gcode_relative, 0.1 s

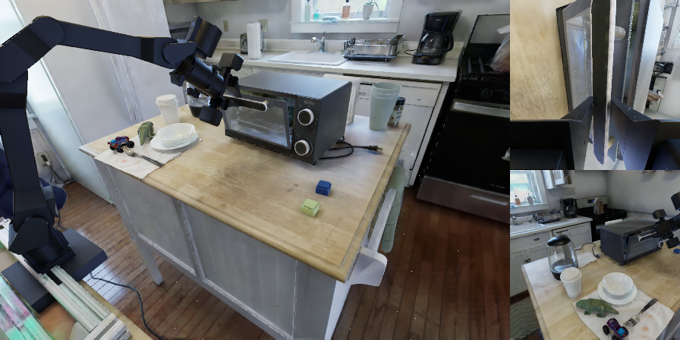R 509 -150 193, 77 -12 -63, 62 -10 78, 19. Camera -54 -561 413, 70 46 -55, 51 -86 -5

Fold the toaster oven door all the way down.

G91 G1 X-9.1 Y1.2 Z-4.8 A0.2 B0.6 C-0.1 S13.5
